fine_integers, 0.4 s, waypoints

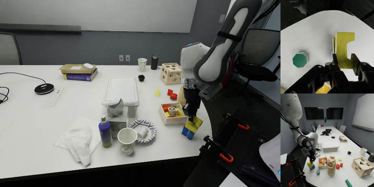R 325 -27 133, -28 0 -96, 3 100 -1, 29. Camera 178 515 605, 56 -60 -57, -71 -71 4
32464,-2661,13264,-465,-28558,70,2942

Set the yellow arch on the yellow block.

32567,-2668,11943,-51,-28601,-18,0
